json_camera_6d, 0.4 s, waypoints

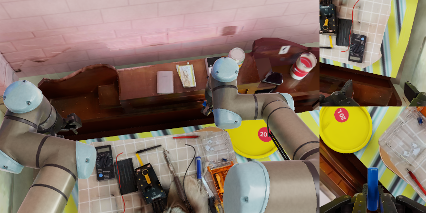R 188 1 1269, 0 34 94, -58 76 -28, 18. L -300 86 1042, 0 35 94, -94 31 -11, 88. Camera 1267, 0 -35 -94
{"right": {"position": [0.188, 0.001, 1.269], "rotation": [0.812, 0.547, -0.203, -0.584, 0.763, -0.278], "gripper": 0.018}, "left": {"position": [-0.300, 0.086, 1.042], "rotation": [0.328, 0.884, -0.332, -0.945, 0.308, -0.111], "gripper": 0.088}}

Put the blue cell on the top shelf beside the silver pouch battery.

{"right": {"position": [0.174, -0.114, 1.311], "rotation": [0.293, 0.896, -0.333, -0.956, 0.276, -0.100], "gripper": 0.000}, "left": {"position": [-0.300, 0.086, 1.042], "rotation": [0.328, 0.884, -0.332, -0.945, 0.309, -0.111], "gripper": 0.087}}
